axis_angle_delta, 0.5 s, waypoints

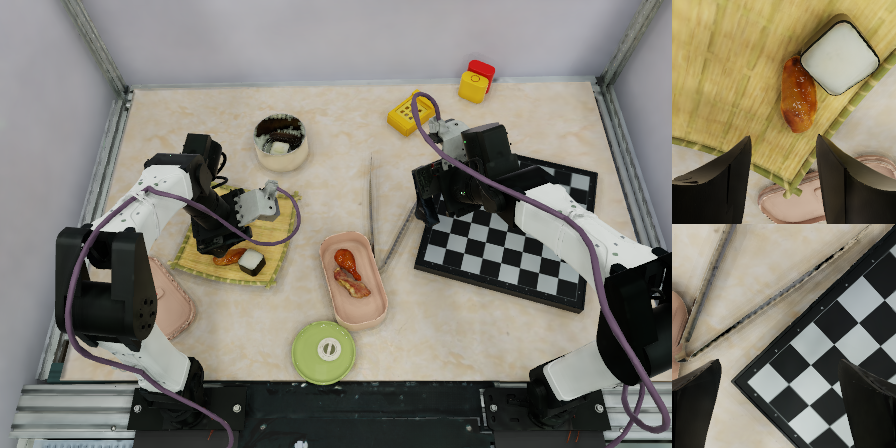R 344 -145 126, 54 39 -75, 47 -88 -11, 86. L 296 270 70, 6 -23 -97, -97 -23 0, 48. Camera -160 15 960, 48 3 -88, 1 -100 -4

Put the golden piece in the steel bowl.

right position: 0.0 0.0 0.0; rotation: 0.07 -0.66 0.74 0.1
left position: -1.1 -0.5 -5.2; rotation: -0.14 0.07 0.99 6.1; gripper: 4.7
